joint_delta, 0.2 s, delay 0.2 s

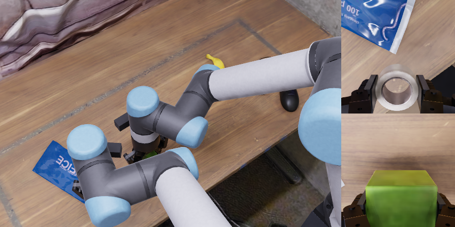R joints -154 -66 108 -132 -90 25, 448 115 63, 0 0 -100, 1 -100 0, 52. L joints -195 -100 132 -122 -90 25, 380 288 143, 0 0 -100, -65 -76 0, 37. Camera -61 412 1136, 46 -34 -82, -60 -80 0

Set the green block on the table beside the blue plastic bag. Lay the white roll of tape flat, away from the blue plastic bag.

R510512490501501509460 L500500500500500500463
